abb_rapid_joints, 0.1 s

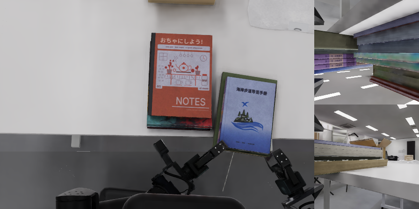R joints 11 -42 40 -60 -116 10 64, 274 -294 28, 83 55 -1, 0 -1 -100, 80. L joints -11 5 -83 -52 120 -22 -44, 283 -148 27, 68 -73 0, -1 0 100, 81. Camera 138 31 1152, 22 2 -98, 9 -100 0
T_ROB_R: MoveAbsJ [10.9,-41.8,40.0,-59.6,-115.8,10.4,64.4], vmax, fine, tool0;
T_ROB_R: g_MoveTo 80.4;
T_ROB_L: MoveAbsJ [-10.9,4.8,-82.5,-51.9,120.2,-21.8,-44.4], vmax, fine, tool0;
T_ROB_L: g_MoveTo 81.3;

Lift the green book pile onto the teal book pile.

T_ROB_R: MoveAbsJ [11.1,-41.1,40.0,-60.9,-115.6,9.4,63.3], vmax, fine, tool0;
T_ROB_R: g_MoveTo 80.3;
T_ROB_L: MoveAbsJ [-11.2,3.8,-82.4,-50.7,120.3,-21.6,-44.5], vmax, fine, tool0;
T_ROB_L: g_MoveTo 80.9;
